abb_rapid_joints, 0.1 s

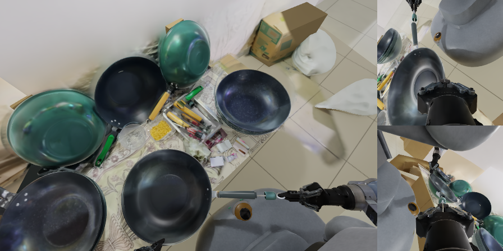R joints -30 36 -104 87 -22 15 72, 136 -113 127, 53 83 -20, 68 -27 68, 4. L joints 87 -25 -12 -90 41 -44 14, 221 290 73, 13 -65 -75, -70 48 -54, 3. Camera 271 168 746, 35 -22 -91, -51 -86 1
T_ROB_R: MoveAbsJ [-29.6,35.9,-104.4,87.2,-22.4,15.1,71.8], vmax, fine, tool0;
T_ROB_R: g_MoveTo 3.7;
T_ROB_L: MoveAbsJ [86.9,-25.0,-12.4,-89.6,41.5,-43.8,13.9], vmax, fine, tool0;
T_ROB_L: g_MoveTo 3.3;

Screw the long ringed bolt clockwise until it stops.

T_ROB_R: MoveAbsJ [-27.3,33.5,-104.3,92.4,-27.9,-3.4,67.3], vmax, fine, tool0;
T_ROB_R: g_MoveTo 0.0;
T_ROB_L: MoveAbsJ [87.0,-25.0,-12.3,-89.6,41.5,-43.7,14.0], vmax, fine, tool0;
T_ROB_L: g_MoveTo 0.0;
